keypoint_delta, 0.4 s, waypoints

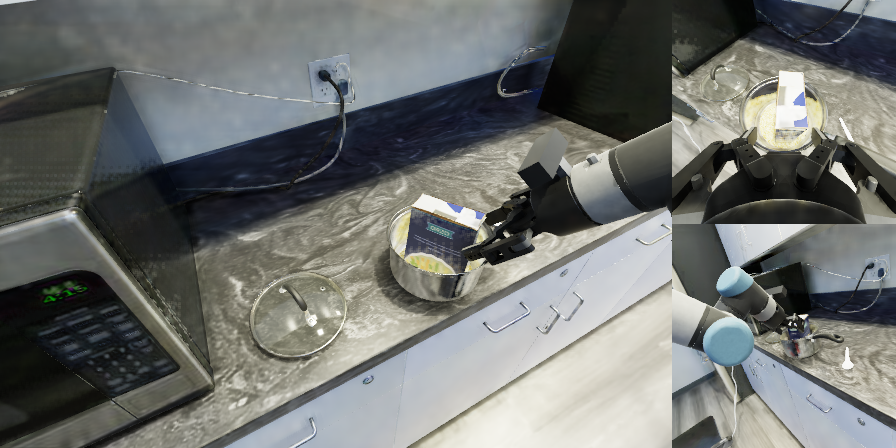R 193 368 361, -52 76 38, 59 0 81, 84. Camera 492, -5 67 74, 100 8 0

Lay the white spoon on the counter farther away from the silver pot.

R516472489497500497502500504
